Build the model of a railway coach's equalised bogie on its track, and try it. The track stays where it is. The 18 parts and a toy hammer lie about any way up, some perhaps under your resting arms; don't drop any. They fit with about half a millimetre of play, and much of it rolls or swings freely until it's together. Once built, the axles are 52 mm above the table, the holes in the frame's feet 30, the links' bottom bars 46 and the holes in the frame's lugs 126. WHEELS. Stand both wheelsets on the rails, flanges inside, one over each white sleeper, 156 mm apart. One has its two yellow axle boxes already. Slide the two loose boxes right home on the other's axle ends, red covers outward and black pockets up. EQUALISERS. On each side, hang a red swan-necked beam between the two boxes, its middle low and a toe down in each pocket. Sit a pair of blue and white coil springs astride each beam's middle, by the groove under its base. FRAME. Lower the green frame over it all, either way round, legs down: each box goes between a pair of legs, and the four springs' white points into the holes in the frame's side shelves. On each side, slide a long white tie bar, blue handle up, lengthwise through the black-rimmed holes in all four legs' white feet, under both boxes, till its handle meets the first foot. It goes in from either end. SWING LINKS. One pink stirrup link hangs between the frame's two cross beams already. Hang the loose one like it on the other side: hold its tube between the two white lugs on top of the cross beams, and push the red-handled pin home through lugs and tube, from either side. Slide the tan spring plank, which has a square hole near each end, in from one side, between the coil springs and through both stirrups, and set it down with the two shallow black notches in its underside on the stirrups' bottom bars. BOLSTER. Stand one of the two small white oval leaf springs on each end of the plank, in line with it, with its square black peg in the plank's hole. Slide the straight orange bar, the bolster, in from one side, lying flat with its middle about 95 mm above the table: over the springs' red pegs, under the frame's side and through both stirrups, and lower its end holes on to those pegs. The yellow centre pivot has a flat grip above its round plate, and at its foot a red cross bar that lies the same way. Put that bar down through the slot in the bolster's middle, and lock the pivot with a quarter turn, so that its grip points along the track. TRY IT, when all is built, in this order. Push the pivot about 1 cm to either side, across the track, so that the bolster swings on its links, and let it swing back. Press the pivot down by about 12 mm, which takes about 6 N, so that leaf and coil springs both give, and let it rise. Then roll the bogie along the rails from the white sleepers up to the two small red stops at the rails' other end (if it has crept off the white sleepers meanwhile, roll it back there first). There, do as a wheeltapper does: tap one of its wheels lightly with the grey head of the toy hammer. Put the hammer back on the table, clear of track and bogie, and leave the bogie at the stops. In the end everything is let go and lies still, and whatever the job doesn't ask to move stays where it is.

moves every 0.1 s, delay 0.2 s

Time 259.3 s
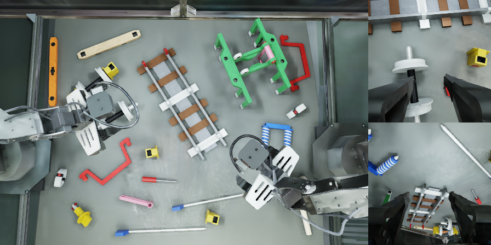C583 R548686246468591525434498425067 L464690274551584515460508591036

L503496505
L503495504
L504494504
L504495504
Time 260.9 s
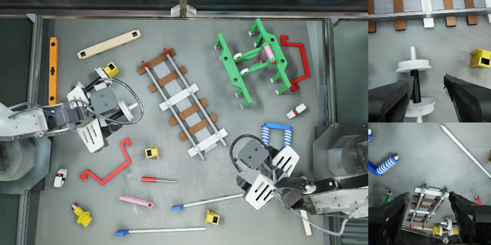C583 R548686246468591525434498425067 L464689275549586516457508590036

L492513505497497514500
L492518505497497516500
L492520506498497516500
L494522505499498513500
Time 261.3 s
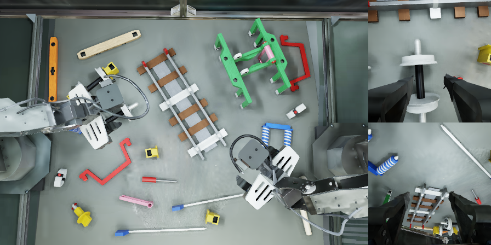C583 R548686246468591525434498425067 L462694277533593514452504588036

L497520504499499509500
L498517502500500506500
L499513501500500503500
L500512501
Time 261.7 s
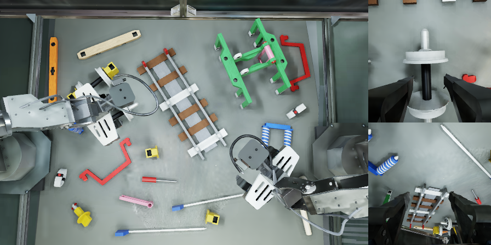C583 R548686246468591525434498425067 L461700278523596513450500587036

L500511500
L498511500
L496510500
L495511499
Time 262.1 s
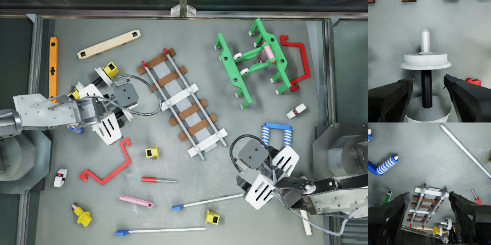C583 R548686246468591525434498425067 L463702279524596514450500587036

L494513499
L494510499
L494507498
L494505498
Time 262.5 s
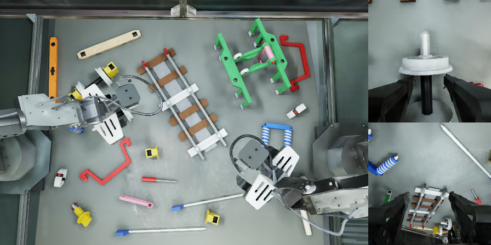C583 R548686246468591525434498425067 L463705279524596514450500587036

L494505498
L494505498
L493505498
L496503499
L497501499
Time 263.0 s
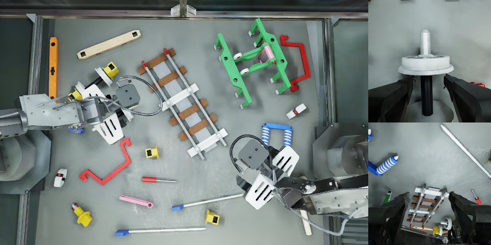C583 R548686246468591525434498425067 L462705279523596514450500587036

hold
hold
hold
hold
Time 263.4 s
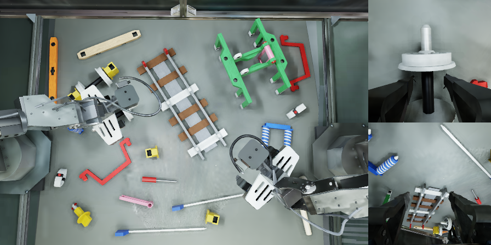C583 R548686246468591525434498425067 L461706279523596513450499587036

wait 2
L501500500500500500464
L500500500500500501464
L500500500500500500479
L500500500500500500491
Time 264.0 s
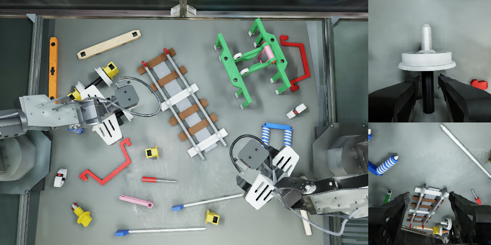C583 R548686246468591525434498425067 L461706279522597514450499587010

L501500500500500500491
L501500500500500500491
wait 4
L505489501500499499491
L509479502501500497491
L519472498498501495491
L528469493496501494491
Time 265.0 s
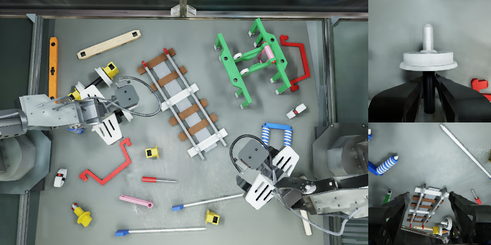C583 R548686246468591525434498425067 L462703279522597513450500586010

L535474489493501493491
L540478487491501493491
L535485489492501494491
L535487489492501494491
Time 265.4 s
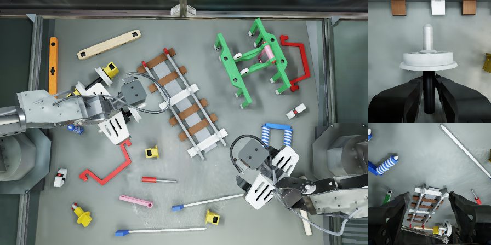C583 R548686246468591525434498425067 L473696276528596505450510586010

L539487487491501493491
L540487487491501493491
L541488487490501492491
L543489487490501492491
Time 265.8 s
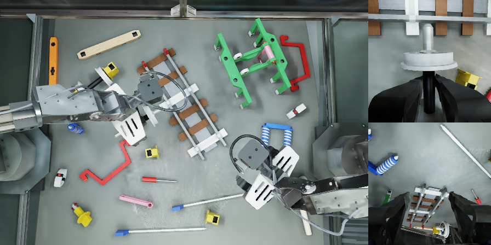C583 R548686246468591525434498425067 L484693272533594494450523584010

L541489488491501492491
L543489488491501492491
L544490487490501492491
L542491487490501492491
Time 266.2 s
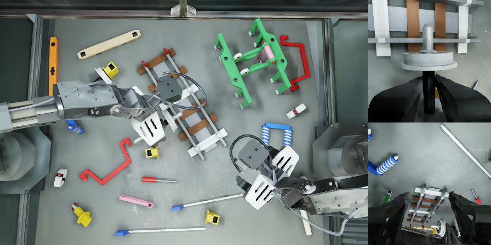C583 R548686246468591525434498425067 L496692269539591485452534581010

L542491487490501491491
L544492487490501491491
L542492487491501491491
L539494487492501492491
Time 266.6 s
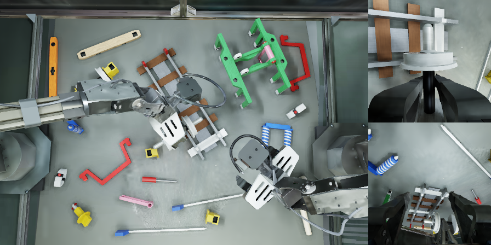C583 R548686246468591525434498425067 L511693264546585472455549575010

L534495488492501492491
L530495491494500493491
L523493493495500494491
L519494494497500494491
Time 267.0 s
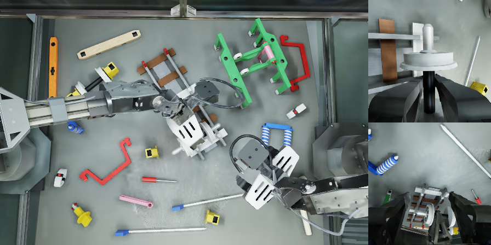C583 R548686246468591525434498425067 L520694261550580466457557570010

L516496496497500495491
L513496497498500495491
L512495498498501496491
L511493498499501496491
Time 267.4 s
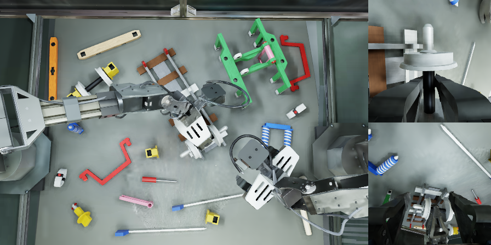C583 R548686246468591525434498425067 L524697260551577463457561567010

L509494498499501496491
L507495499500500496491
L506496499500500496491
L505494499501501496491
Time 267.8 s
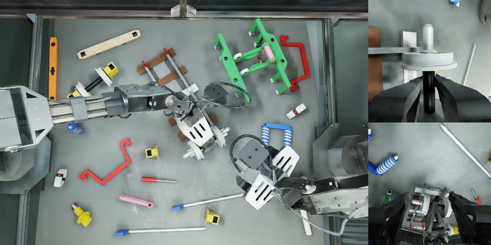C583 R548686246468591525434498425067 L526699260552576461458563565010

L504494500501501497491
L503494500
L503493500
L503493500
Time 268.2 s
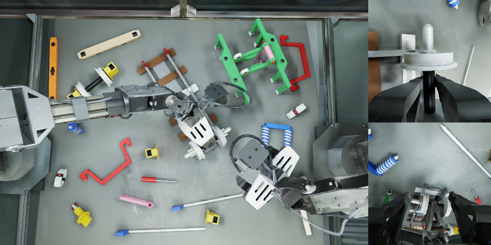C583 R548686246468591525434498425067 L526699260553575461459563566010

L502494500
L502495499
L503494500
L502494500
L501495499
L502495499
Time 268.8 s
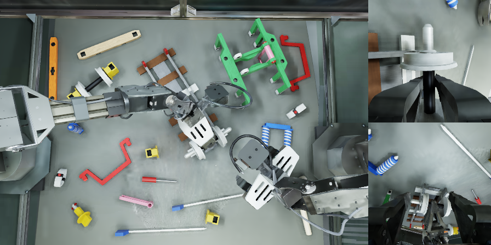C583 R548686246468591525434498425067 L527699259553575461460563566010

L501495499
L501496499
L501496500
L501496500
L501496501
L501496501
L501498500
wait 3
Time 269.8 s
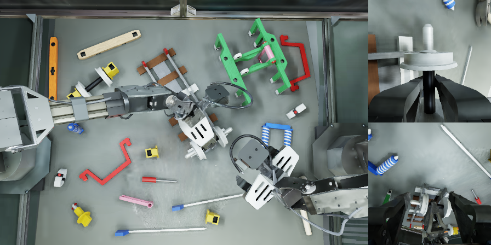C583 R548686246468591525434498425067 L527697259554575461460563566010

hold
hold
L500500501
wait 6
L500500501
L500501502
L500501502
L500500502
L499502503
L499501502
L499502502
L499501503
L500501502500499499491
L500503503
L500502501
L498505501
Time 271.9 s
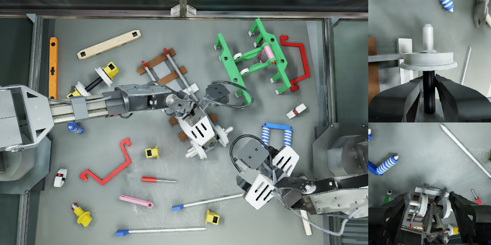C583 R548686246468591525434498425067 L528697260555574461461564567010

L498505500
L497506500
L497507499
L498507500
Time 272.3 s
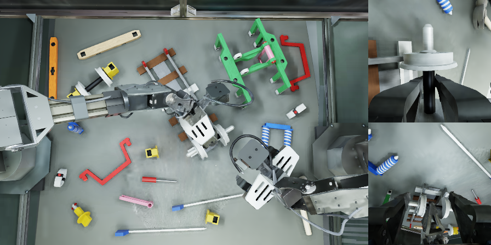C583 R548686246468591525434498425067 L528697261556574462461564567010

L497507499
L497508499
L497509499
L497511499
L497510499
L496512499
L496511498
L495512498
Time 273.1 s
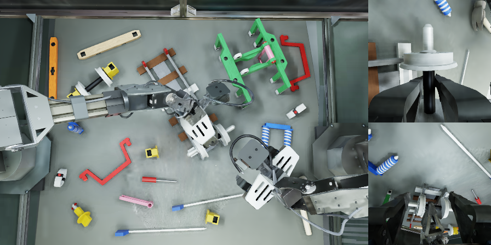C583 R548686246468591525434498425067 L529697261557573462462564567010

L496511498
L496511498
L496510498
L498507499
L499504499
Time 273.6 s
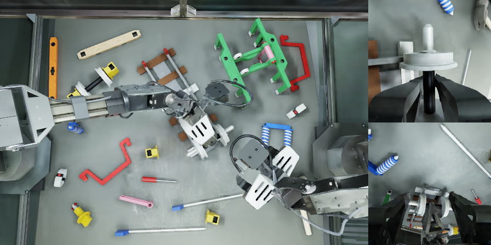C583 R548686246468591525434498425067 L528698261556574462461564566010

L499502499
L499503499
hold
hold
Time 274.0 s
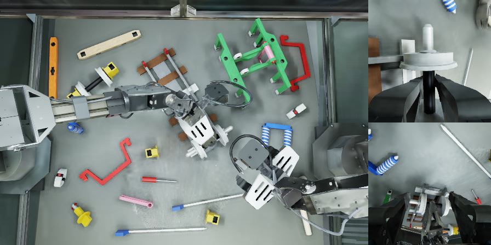C583 R548686246468591525434498425067 L527699260555574462460564566010

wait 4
L500499500500500500526
L500499500500500500526
L501499500500500500520
hold
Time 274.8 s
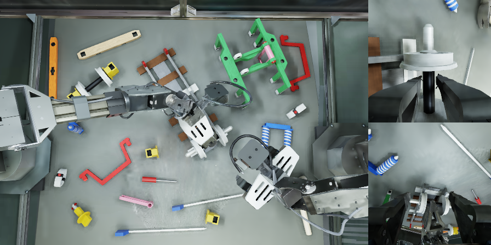C583 R548686246468591525434498425067 L527700260555574462460564566033

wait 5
L500491503500500498500
L498484506
L494479509
L491472512
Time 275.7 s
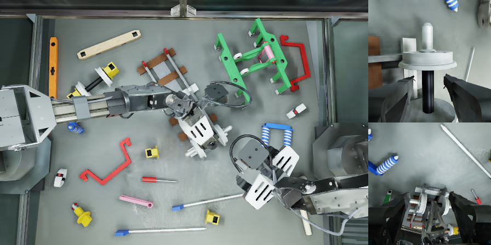C583 R548686246468591525434498425067 L527699260554574461461564566035

L487473514502499499500
L484479513502499501500
L484484510
L487488508502500501500
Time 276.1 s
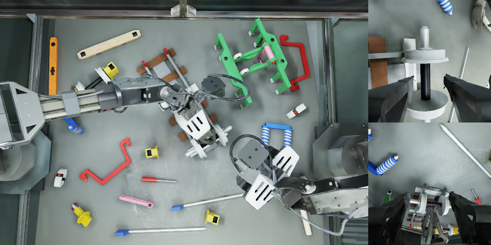C583 R548686246468591525434498425067 L524692264554575462460563567035

L489491507
L490492506501500501500
L490493506501499502500
L490494506
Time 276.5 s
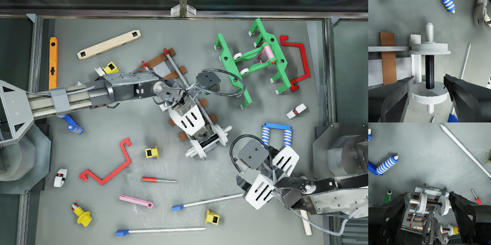C583 R548686246468591525434498425067 L520691266553576462459561568035

L492494504
L492494504501499501500
L492494505
L493494504
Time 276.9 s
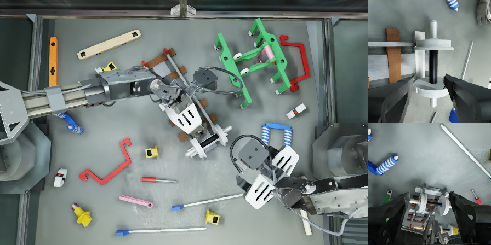C583 R548686246468591525434498425067 L518690267551578463457560568035

L495495504
L497495502
L497495501
L497496502
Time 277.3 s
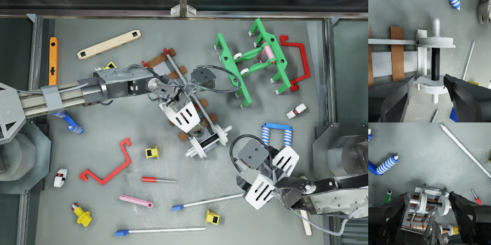C583 R548686246468591525434498425067 L517689268551578464457559568035

L498496502
L498497502
hold
hold
hold
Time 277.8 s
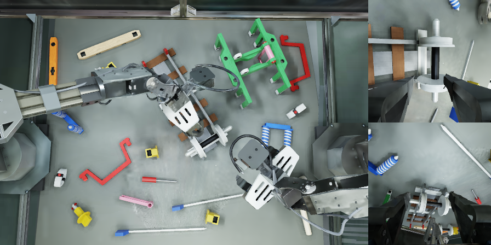C583 R548686246468591525434498425067 L516688268551578464457560568035

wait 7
L494500504502501501500
L477502514505501505500
L453503530509501510500
L428505543512500516500
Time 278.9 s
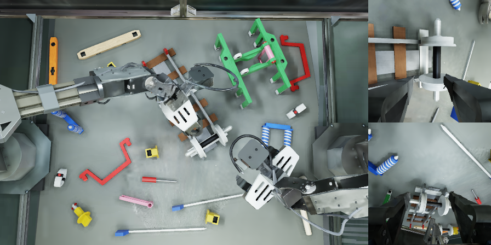C583 R548686246468591525434498425067 L511689271548581467456555571035

L409505551515499520500
L396506551516499524500
L392505545515498525500
L399503537513497524500
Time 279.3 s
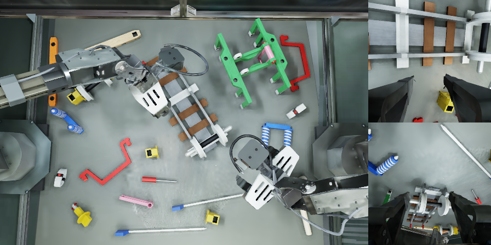C583 R548686246468591525434498425067 L485689287531593481446534577035

L415503527510497521500
L443503515506498515500
L471503506503500508500
L489504501501501504500
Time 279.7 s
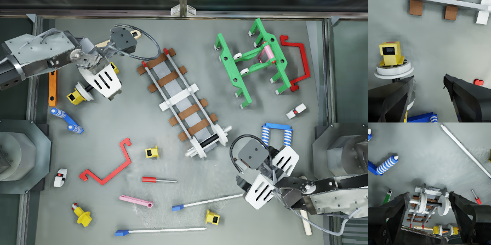C583 R548686246468591525434498425067 L455688298510599496437509577035

L496505499
L498506498
L499505499
L499504499
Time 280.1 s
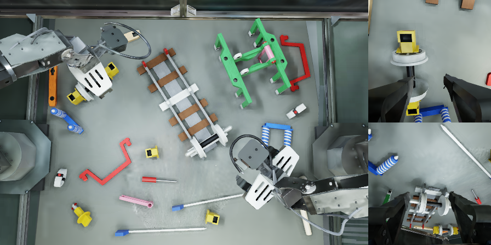C583 R548686246468591525434498425067 L452688299508600497438507578035

L499505499
L500504499
L500504499
L500503499
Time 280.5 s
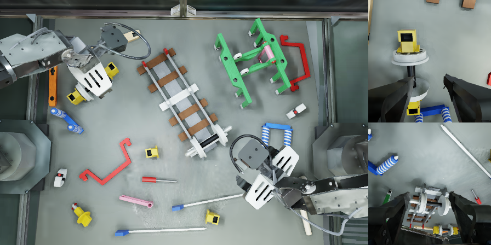C583 R548686246468591525434498425067 L452689299507600497438507578035

L500502499
hold
hold
hold
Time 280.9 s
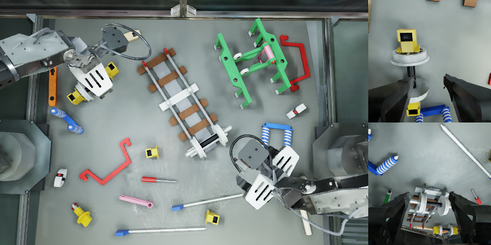C583 R548686246468591525434498425067 L452690299506600496438507578035

L498501501
L495503502501499501500
L492505504501499502500
L490505506502500502500
L489505506
L490504506502499502500
L488511507501499503500
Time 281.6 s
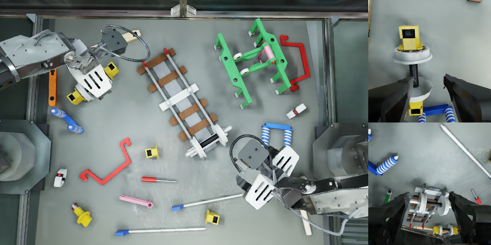C583 R548686246468591525434498425067 L449692299503600498438504578035

L488517506501500503500
L490514506
L492514506
L492515505502500501500
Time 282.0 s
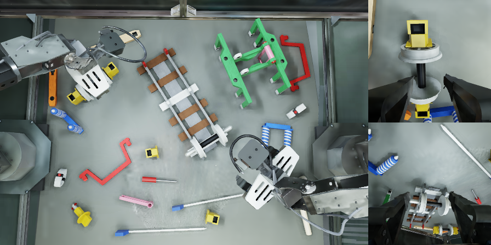C583 R548686246468591525434498425067 L446696301500600498437501578035

L492515505
L494510505
L495509503
L497508503
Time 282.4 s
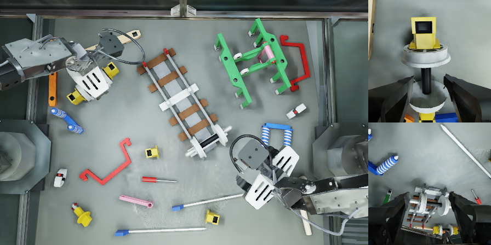C583 R548686246468591525434498425067 L445700301499600500438500578035

L498509503
L498508503
L497508502
L497508502
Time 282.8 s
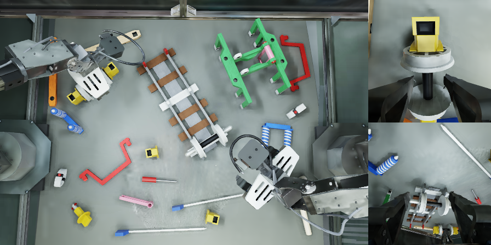C583 R548686246468591525434498425067 L445703302499600500437500578035

L497506502
L497503502
L497501502
L497501503
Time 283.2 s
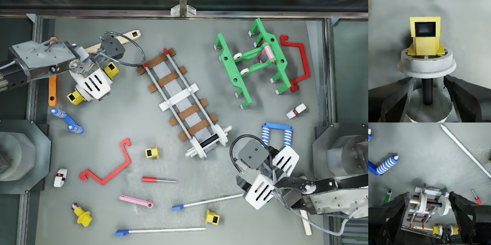C583 R548686246468591525434498425067 L445705302499600500437500578035

L497501503
L497501502
L498500502
hold
hold
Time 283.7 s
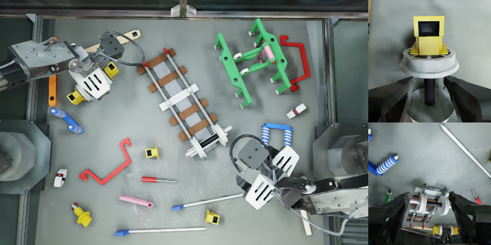C583 R548686246468591525434498425067 L444705302499600500437500578035

hold
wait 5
L500500500501500500465
L500500500500500500465
L500500500500500500479
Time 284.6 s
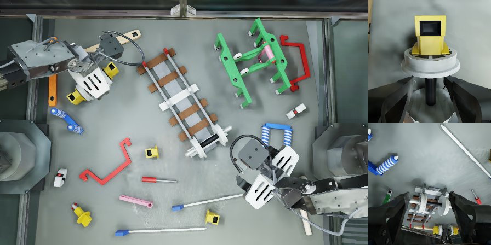C583 R548686246468591525434498425067 L444705302499600500437499578017

L501500499500499500488
L501499500500500500488
L501500499500500500488
hold
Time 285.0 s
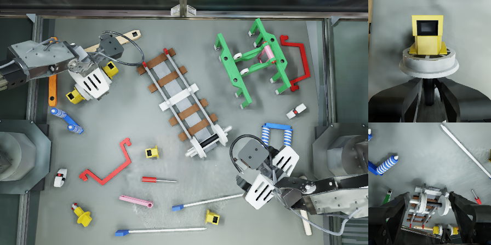C583 R548686246468591525434498425067 L444705302499600500437499578012

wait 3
L505489501501500498490
L510478503502501497490
L519473501502502498490
L528471499502502499490
L536474497501503499490
L541477497501504499490
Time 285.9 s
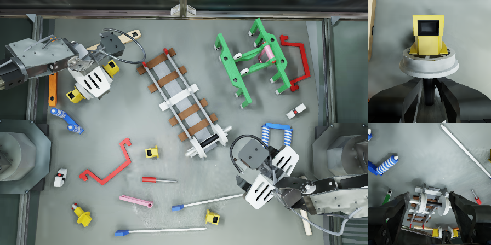C583 R548686246468591525434498425067 L449698301499600500438499578012

L538483497500503499490
L539486496500503499490
L541487497500503499490
L543487497501503499490
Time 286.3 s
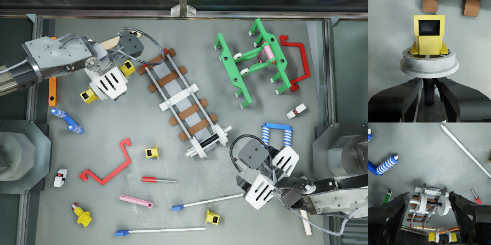C583 R548686246468591525434498425067 L462693300500600500440500580012

L544490496501503499490
L545491496501503499490
L544491496500503499490
L544492496500503499490
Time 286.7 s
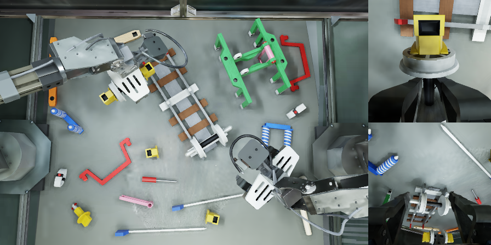C583 R548686246468591525434498425067 L476691298499600500443500582012

L545494497501503498490
L544494496501503498490
L541497496501503498490
L536498497501503498490
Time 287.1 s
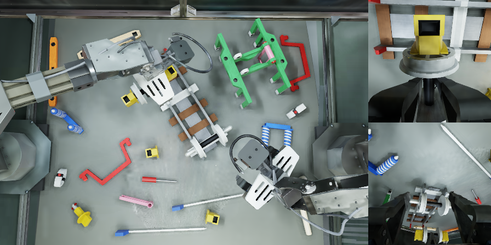C583 R548686246468591525434498425067 L489691296499600500445500584012

L531499497
L524497499
L519499499500501499490
L515500500
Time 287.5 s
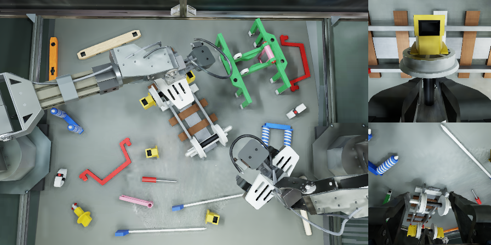C583 R548686246468591525434498425067 L498693295499600500447500585012

L513500500
L512498501
L510496501
L509497500
